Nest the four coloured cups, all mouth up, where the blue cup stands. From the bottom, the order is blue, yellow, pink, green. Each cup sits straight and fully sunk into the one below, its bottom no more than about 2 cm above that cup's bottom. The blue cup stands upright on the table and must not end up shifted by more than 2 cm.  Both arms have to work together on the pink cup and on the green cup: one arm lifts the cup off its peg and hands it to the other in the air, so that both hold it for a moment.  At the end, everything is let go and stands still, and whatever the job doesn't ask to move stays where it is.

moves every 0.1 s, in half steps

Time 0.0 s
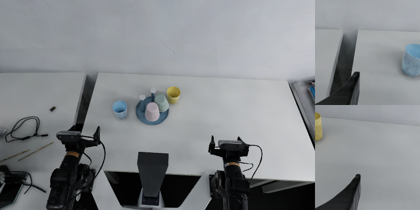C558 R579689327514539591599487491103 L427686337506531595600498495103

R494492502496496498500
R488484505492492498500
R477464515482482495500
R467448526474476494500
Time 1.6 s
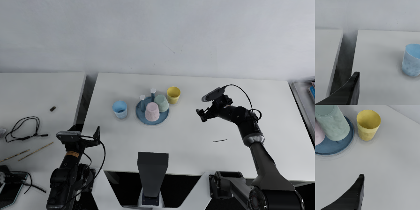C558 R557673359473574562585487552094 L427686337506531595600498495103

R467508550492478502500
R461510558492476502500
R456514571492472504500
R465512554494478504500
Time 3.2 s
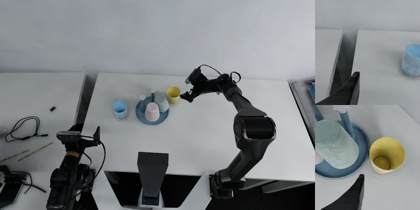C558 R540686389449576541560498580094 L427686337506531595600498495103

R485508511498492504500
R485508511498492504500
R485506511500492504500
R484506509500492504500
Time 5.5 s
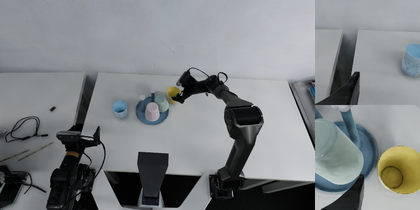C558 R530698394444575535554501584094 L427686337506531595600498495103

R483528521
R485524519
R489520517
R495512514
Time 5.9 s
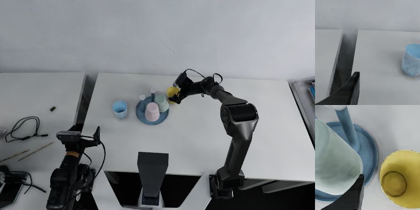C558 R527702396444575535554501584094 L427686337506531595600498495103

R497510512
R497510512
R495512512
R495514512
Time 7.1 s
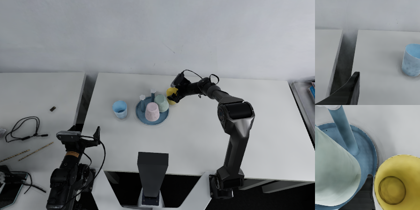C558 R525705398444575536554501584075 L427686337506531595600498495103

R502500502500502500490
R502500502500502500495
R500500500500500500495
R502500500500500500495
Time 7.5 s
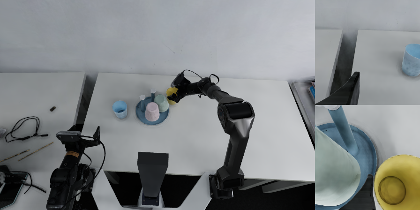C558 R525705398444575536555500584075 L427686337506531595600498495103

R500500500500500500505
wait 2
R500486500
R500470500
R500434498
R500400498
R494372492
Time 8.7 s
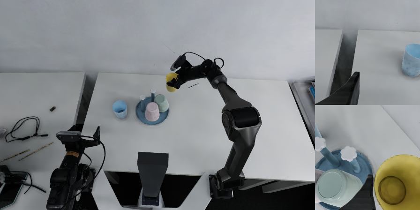C558 R521675399444574537555499584075 L427686337506531595600498495103

R420410463498490500500
R414440461500490500500
R416464465500492500500
R422476468500492500500
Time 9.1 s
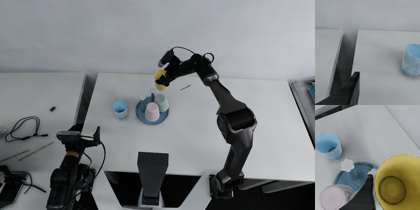C558 R506666394441574534550500587075 L427686337506531595600498495103

R424484472500494498500
R422492474500494498500
R418500475500494498500
R419502477500494500500
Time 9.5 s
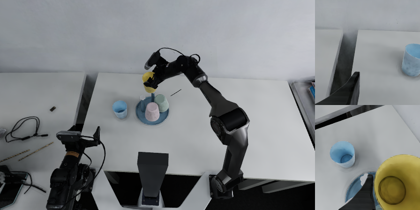C558 R493665389440574530545500589075 L427686337506531595600498495103

R417500479500496500500
R421498483502496502500
R447498489
R455500491
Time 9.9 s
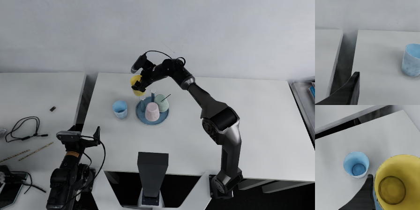C558 R480666385439574528543501591075 L427686337506531595600498495103

R455500493502498500500
R458500494
R461500492
R469500492502498500500
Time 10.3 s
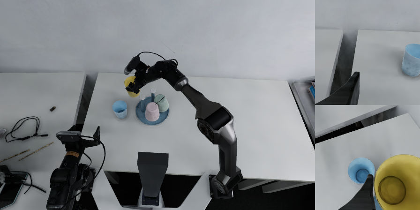C558 R474666383439574528542501591075 L427686337506531595600498495103

R478498495
R482498499
R484498499
R484498499
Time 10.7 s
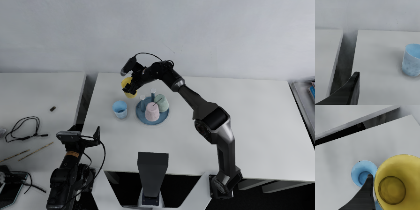C558 R470667383439574527541500591075 L427686337506531595600498495103

R482498499502498500500
R482498499
R488498499
R496498498
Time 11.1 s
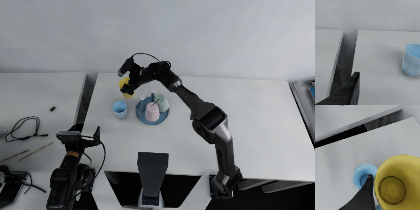C558 R468667382438574527540500592075 L427686337506531595600498495103

hold
hold
hold
hold
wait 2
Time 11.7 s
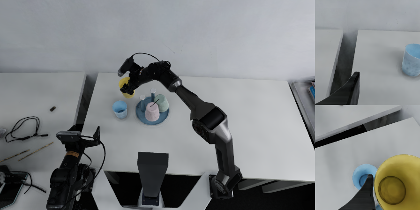C558 R468667383439574528541500591075 L427686337506531595600498495103

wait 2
R492506494
R483514489
R465530480
R450546475
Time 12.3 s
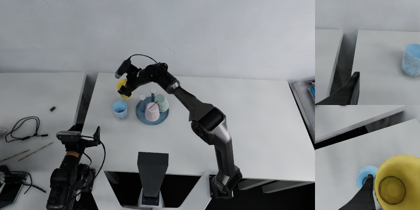C558 R464668380438574527540499592075 L427686337506531595600498495103

R442560471
R442568471500504500500
R457572480
R471576490
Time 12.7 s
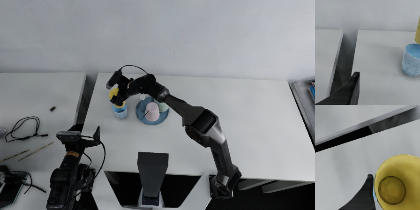C558 R455679374439574527540500592075 L427686337506531595600498495103

R486580499
R496578506
R498570506
R500550506
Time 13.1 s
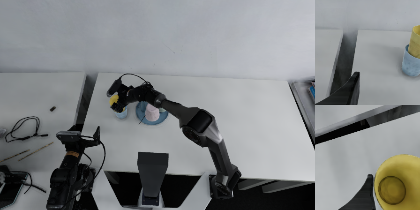C558 R454691374439575528540499591075 L427686337506531595600498495103

R500540506
R500534506
R500534504
R502532504
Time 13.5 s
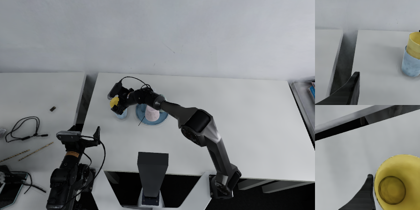C558 R454695374439574528540499592075 L427686337506531595600498495103

R504530504
R504526504
R504522504
R504522504
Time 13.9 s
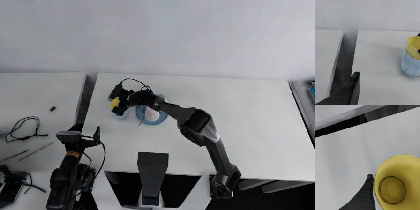C558 R454698374438574528540499592075 L427686337506531595600498495103

R504524504
R504520504500502500517
R504514504500502500517
R504512504500502500510
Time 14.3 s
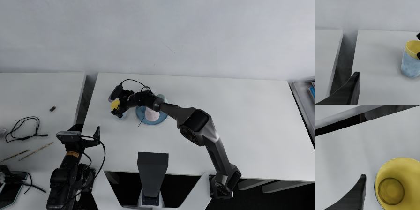C558 R453700374438574528540499592091 L427686337506531595600498495103

R504512502
R506512502
R506510502
R504506502
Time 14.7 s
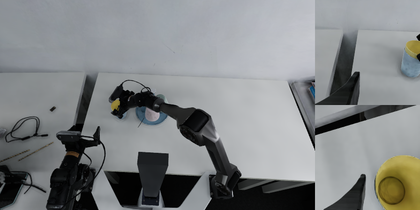C558 R454701374438574528541499591091 L427686337506531595600498495103

R502502502
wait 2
R506486502
R512472499
R522446495500502500495
R527420488500502500495 L502498500
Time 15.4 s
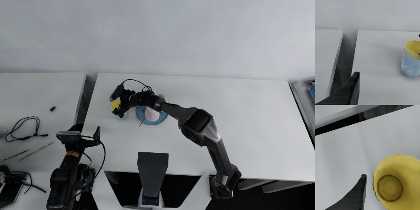C558 R455697374439574529541499591088 L427686337506531595600498495103

R525424489500502500490
R531428484502510500493 L504492502494504500500
R539434480502518500500 L508486504490504501500
R547448473502530500500 L514478507484508499492
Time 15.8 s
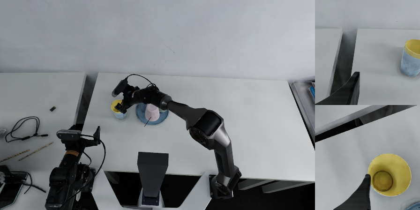C558 R462687372441574534549499587081 L428685337506534594600499494101

R546460469502536502500 L519472511480510501492
R544468467504542506500 L523470515476512501500
R544472471506544506500 L525470517476512503500
R547470473506546508500 L527472520476514503500
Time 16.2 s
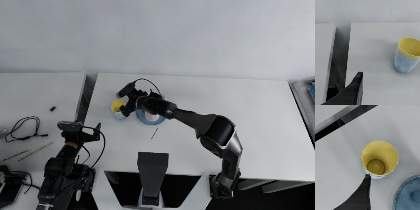C558 R470684367451573548568498573081 L431680339511546588599499488095

R547470475506546508500 L529474524474514506500
R549472475506548508500 L532478528474514506500
R551478475506548506500 L532480530474512506500
R555486477506548504500 L532484532476512505500
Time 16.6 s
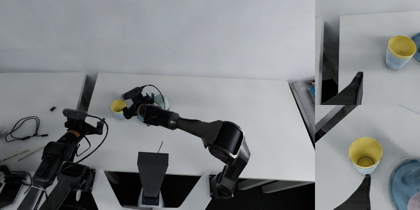C558 R477681363463570561585499553081 L436676344517558580598500480095

R557492477506550502500 L532486534476510505500
R559496477508550502500 L534490536474512506500
R561498476508550502500 L538494538474512508500
R559498479508548504500 L538498538476514507500
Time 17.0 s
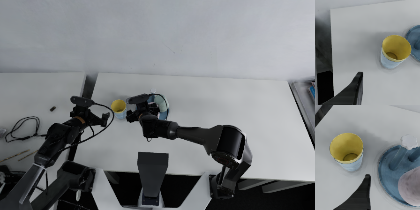C558 R485683359480569570596499529081 L441674350519569570597500474095

R555496483508544504500 L538502534478512507500
R543492487508536502500 L530504526482510505500
R537490490508528502500 L527504520486508505500
R531490490506524500500 L523504519488508505500
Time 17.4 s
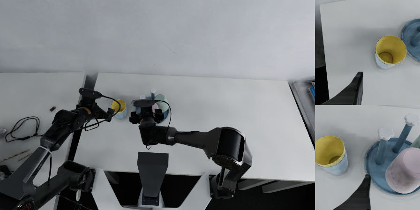C558 R491683356492567574599500511081 L445674355520575563595501469095

R527492490506520500500 L523504517490506503500
R526492492506518500500 L519504515490506503500
R524494493506516500500 L517506511490506503500
R524494495506516498500 L517504511492506502500
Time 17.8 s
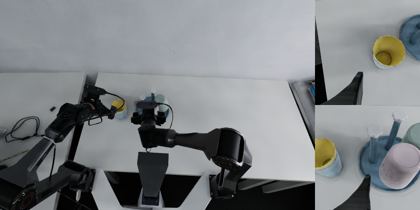C558 R494684354498567575600501502081 L448675357520579558594501467095

R522492495506516498500 L519504511492506502500
R520492495506514498500 L517504509492504502500
R514494497506510498500 L512502505494502500500
R510494499504506496500 L508502502
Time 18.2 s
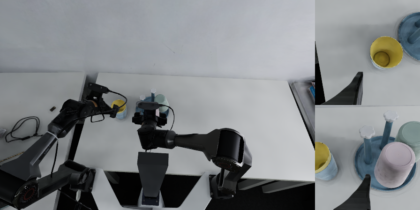C558 R496683354501566575600502496081 L449676359520581556594501465095

R508494500504504496500 L506502502
R506496500504502496500 L504500502
R506496500504502496500 L504500502
R504496500
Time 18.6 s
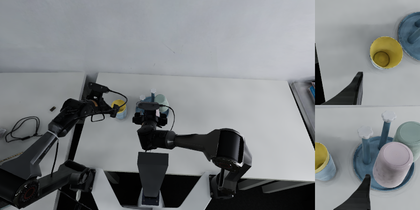C558 R497683353503565576600501495081 L450676359520581555594501465095

R502496502
hold
hold
hold
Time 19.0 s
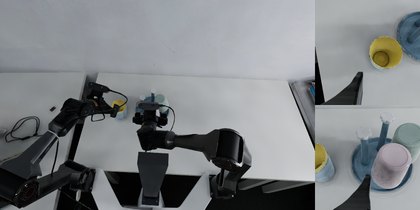C558 R497683354504565576600500495081 L450676359520581555594501465095

hold
R500506508
R501512518
R502526534
R503536546
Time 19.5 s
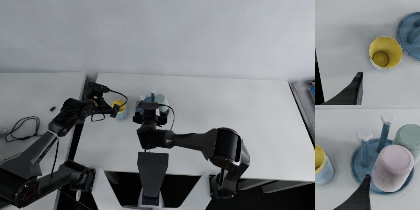C558 R497684355504564577600499495081 L450676359520581555594501465095

R502532540
R502530534
R502528530
R502526528
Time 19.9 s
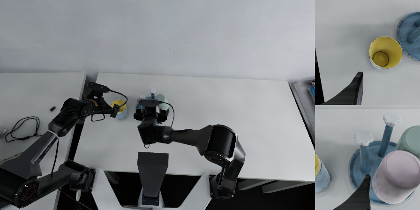C558 R497690362504564577600500495081 L450676359520581555594501465095

R502522526
R501518520
R501514516
R501512516
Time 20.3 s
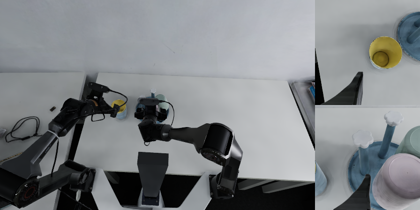C558 R497692365504564576600499495081 L450676359520581555594501465095

R501512516
R501512518
R499512514
R499508510500500502495
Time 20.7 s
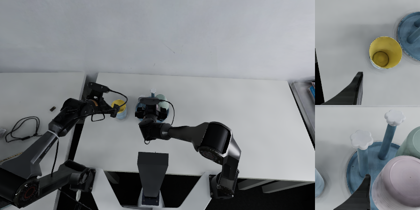C558 R498694367504564576600499495080 L450676359520581555594501465095

R498502506500500502495
R498500506500500504490
R498500504498500502490
R498500504498500502490
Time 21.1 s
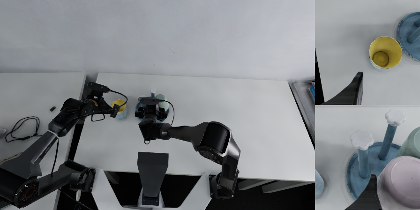C558 R498694367504564577600499495067 L450676359520581555594501465095

R498500504500500502490
R498500502500500502490
R498500500498500502490
R500500500500500502495
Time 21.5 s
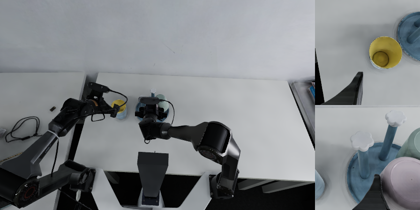C558 R498694367504564576600500495060 L450676359520581555594501465095

R500500500500500502495
R500500500500502500495
R500500500500500500505
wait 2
R500484500
R502468500
R502440500
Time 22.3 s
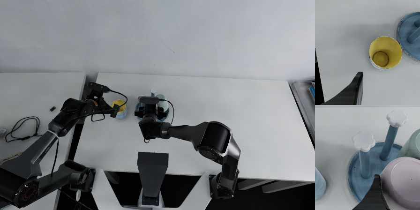C558 R497693367503565576600500496060 L450676359520581555594501465095

R504414500
R508410500
R510408499500504500500 L504496504498496492500
R512408499498504502500 L506492508495494486500
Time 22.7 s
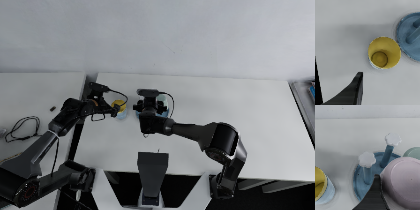C558 R496680368503565576600501495060 L451675359522581554594498465095

R512418499 L506492508493492486500
R512430505497504512500 L509488512491488479500
R513442511493506520500 L513484515486484471500
R511456517490508533500 L515480519484482463500
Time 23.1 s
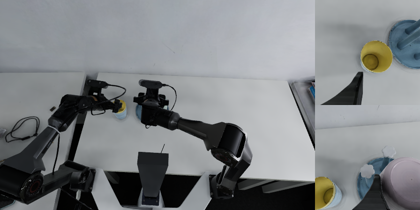C558 R498670370501567574599509491060 L453673361529581551595483473095

R507468520488510541500 L519478519484482461500
R503474520487510545500 L519478519484482459500
R501476520487508547500 L519476519482482459500
R499474522489508549500 L519476521482482459500
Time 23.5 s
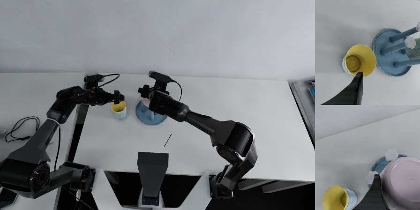C558 R500668374490572568594530482060 L457670365542578547590460486095

R497472522489508549500 L521476521482482459500
R497474520489508549500 L519476521484480459500
R499474520489508547500 L519476519484480459500
R497472520489506547500 L519476521482480459500
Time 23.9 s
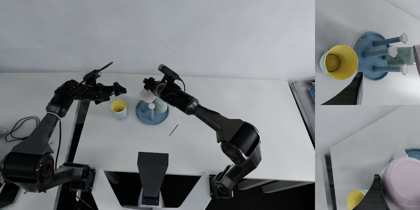C558 R500666378476573564581551472060 L460666368554571545580440499095

R499474520489506547500 L519474521482480459500
R497474520491506549500 L519474521481478457500
R497474520491508549500 L519474521481478457500
R499474520491508547500 L519474521479478457500
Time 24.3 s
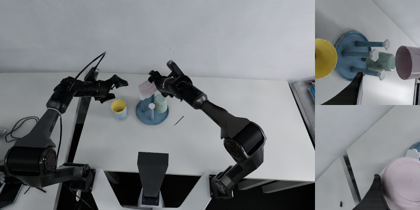C558 R501664382461570560563568462060 L464662372565562545563424514095

R499474520489508547500 L517474521479480457500
R501474520491508547500 L517474521481480457500
R501474520491508547500 L517472521481480457500
R499476522491510547500 L519472521482480459500
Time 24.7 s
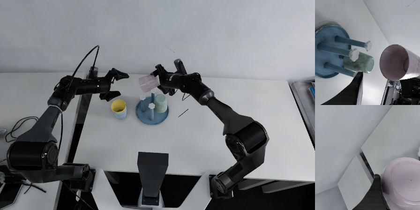C558 R502662386448563557542578453060 L468658375573550547541414529095

R501474522491510549500 L517476521480480459500
R501478522491510547500 L517478521482480459500
R501482522490508541500 L515482517484482463500
R501486518492506531500 L511488513486484471500
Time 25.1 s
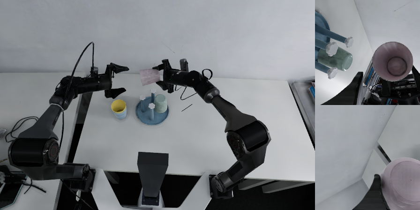C558 R502658390437552557519582446060 L470653379577538550519410539095

R501492514495506522500 L509494512487488477500
R498496508495504518500 L509496510487488479500
R498498506495504516500 L509498510487488479500
R500500506495504514500 L508500506489490483500
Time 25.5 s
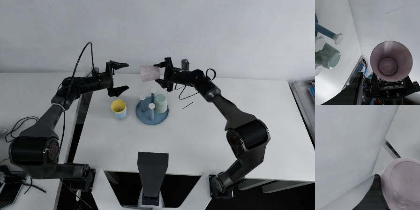C558 R502657392433547558509582443060 L472651381578532554506411545095

R502500506497502510500 L506500506489492485500
R500500504498502508500 L506502506489492485500
L502504502491494488500
R498504498 L500506500494496494500
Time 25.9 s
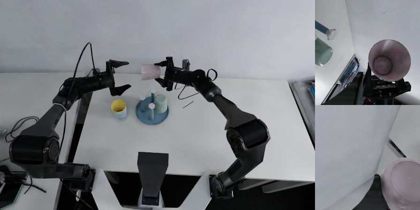C558 R502656393432544558504582443060 L473650382579528555498412548095

R500504498 L500508498
L500510498
L500510498
L498510498
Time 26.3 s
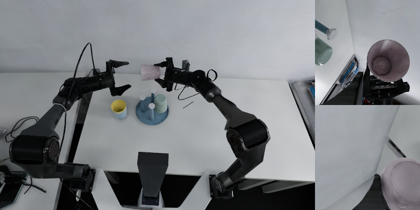C558 R502657392432544558504582442060 L473650382578528555497413548095

L498508498
L500504498
hold
hold
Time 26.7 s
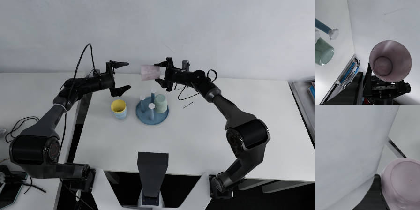C558 R502657392432544558504582442060 L473651382578529555497413549095

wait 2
L508502504
L517504509
L533512520502502500500
L542514526
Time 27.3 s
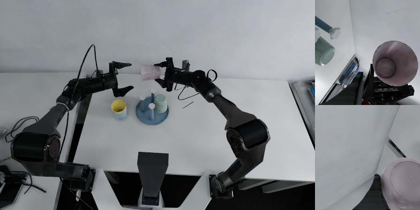C558 R502657392432544558504582442060 L477654383579529555497414551095

L535506524
L531498524506502502500
L527496522506502502500
L525496521506502502500
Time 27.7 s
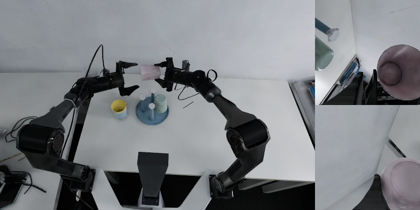C558 R502657392432544558504582442060 L481656386579530554497414551095

L521496519506502502500
L519494517506502502500
L515492513506502502500
L513492511506502502500
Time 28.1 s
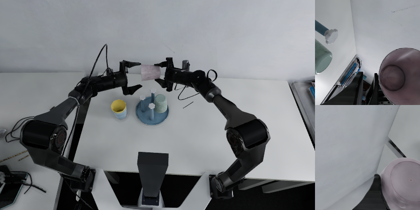C558 R502657392432544558504582442060 L485657388579530553498414551095

L513492511506502502500
L515492513506502502500
L513492511506502502500
L508490508506500502495
